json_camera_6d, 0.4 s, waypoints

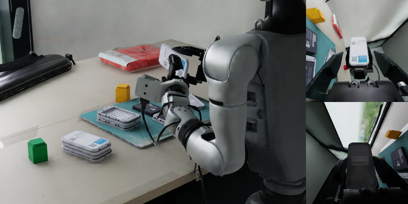R 54 -101 1369, -95 -27 15, -15 83 54, 59. L 41 -73 1323, -9 -53 84, 17 -84 -51, 74. Camera 550, 0 -93 -37
{"right": {"position": [0.054, -0.101, 1.369], "rotation": [0.265, -0.490, 0.830, -0.148, 0.830, 0.537], "gripper": 0.059}, "left": {"position": [0.041, -0.073, 1.323], "rotation": [-0.981, -0.097, -0.168, 0.171, -0.840, -0.515], "gripper": 0.074}}

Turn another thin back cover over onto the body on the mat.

{"right": {"position": [0.055, -0.101, 1.367], "rotation": [0.261, -0.480, 0.838, -0.156, 0.835, 0.527], "gripper": 0.048}, "left": {"position": [0.043, -0.076, 1.322], "rotation": [-0.982, -0.097, -0.163, 0.170, -0.835, -0.523], "gripper": 0.075}}
